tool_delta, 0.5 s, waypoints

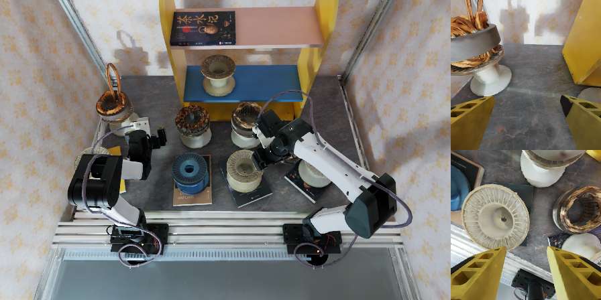R 134 788 396, -13 97 19, 88 3 47, 58. L -327 860 568, -15 38 91, 99 1 15, 93. Camera 949, -1 87 48, 100 1 0

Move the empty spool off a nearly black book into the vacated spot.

R520494513497503499499 L500500500500500500500
